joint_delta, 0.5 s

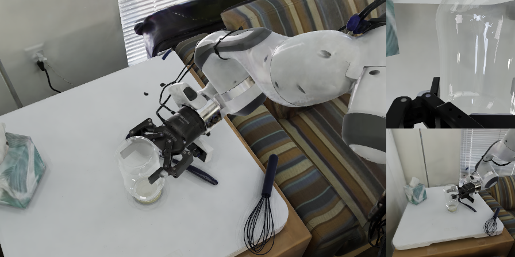R joints 12 73 -28 -81 120 80 -144, 713 149 124, 29 95 -6, -96 29 3, 85. Camera 381 515 929, 28 -52 -81, -88 -47 0

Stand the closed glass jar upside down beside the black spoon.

R491519497531501476494460
